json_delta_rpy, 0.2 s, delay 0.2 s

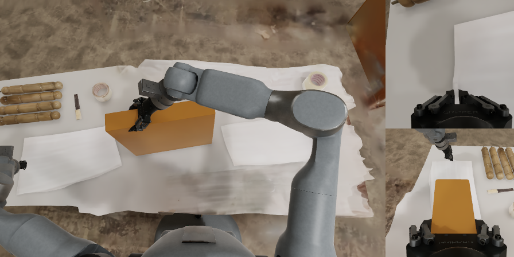R 440 250 354, -13 69 -71, 99 17 -1, 68. L 348 869 23, 24 43 -87, 10 -90 -42, 9. Camera 140 3 1124, 34 2 -94, 1 -100 -2

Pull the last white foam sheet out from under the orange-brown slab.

{"right": {"position": {"x": 0.1, "y": -0.1, "z": 0.3}, "grip": 0.27}, "left": {"position": {"x": -0.3, "y": 1.5, "z": 0.3}, "rotation": {"roll": 0.1, "pitch": 0.1, "yaw": 0.0}, "grip": 0.00}}
